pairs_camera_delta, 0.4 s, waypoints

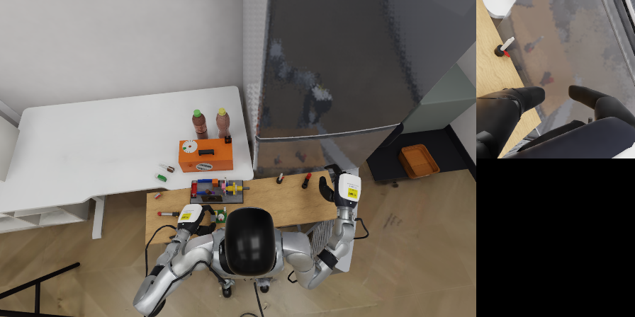R 332 58 982, -40 -43 81, 32 -89 -31, 29, tips -19 101 187, -19 143 196, -18 101 111, -38 101 107, -57 105 101. L -103 254 1073, 70 20 69, -10 -92 37, 29, tips 10 99 191, 12 144 195, 12 102 112, 31 108 109, 50 113 101. Camera 1120, -1 -46 -89

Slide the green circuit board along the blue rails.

R: position x=+0 y=+0 z=+0 rotation rx=+0.0 ry=-0.1 rz=+0.0 grip=+6 thumb thumb_x=+0 thumb_y=+2 thumb_z=-1 index index_x=+0 index_y=-2 index_z=-1 ring ring_x=+0 ring_y=+0 ring_z=+0 | L: position x=-35 y=-29 z=-41 rotation rx=+0.2 ry=+0.1 rz=-0.2 grip=-29 index index_x=+0 index_y=+0 index_z=+0
